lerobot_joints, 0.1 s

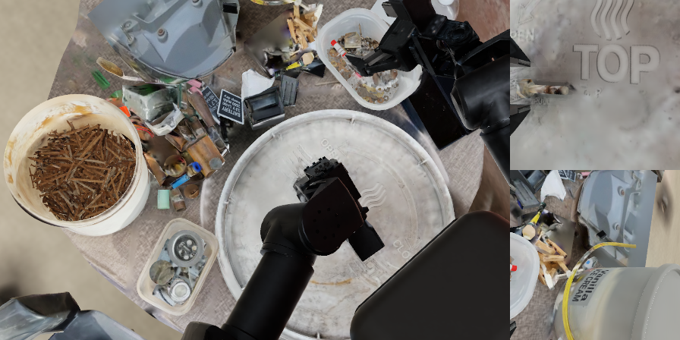R joints 12 -11 -15 -115 7 48 36, 449 -340 167, 76 21 -62, 26 -97 -1, 107. L joints -25 1 -71 -72 -93 -23 -64, 323 -137 39, 33 -13 -93, 11 99 -10, 38. Camera 187 114 1202, 18 -15 -97, -64 -77 0
{"right_j1.pos": 11.5, "right_j2.pos": -10.9, "right_j3.pos": -15.4, "right_j4.pos": -114.5, "right_j5.pos": 7.4, "right_j6.pos": 47.6, "right_j7.pos": 36.0, "right_grip.pos": 100, "left_j1.pos": -25.3, "left_j2.pos": 0.6, "left_j3.pos": -71.3, "left_j4.pos": -72.4, "left_j5.pos": -93.3, "left_j6.pos": -22.9, "left_j7.pos": -64.4, "left_grip.pos": 36}

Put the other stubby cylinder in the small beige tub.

{"right_j1.pos": 11.5, "right_j2.pos": -10.9, "right_j3.pos": -15.4, "right_j4.pos": -114.5, "right_j5.pos": 7.4, "right_j6.pos": 47.6, "right_j7.pos": 36.0, "right_grip.pos": 100, "left_j1.pos": -29.5, "left_j2.pos": 0.6, "left_j3.pos": -77.5, "left_j4.pos": -69.4, "left_j5.pos": -88.0, "left_j6.pos": -18.6, "left_j7.pos": -63.2, "left_grip.pos": 33}
